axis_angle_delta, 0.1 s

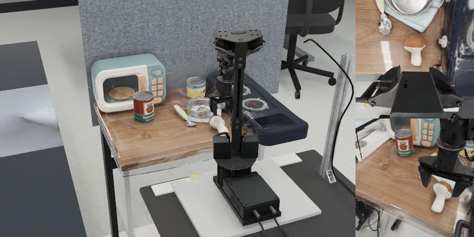R 244 -75 89, 5 1 -100, 3 -100 -1, 51. Camera -828 419 729, 82 -27 -50, -31 -95 -1

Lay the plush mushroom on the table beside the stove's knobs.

done
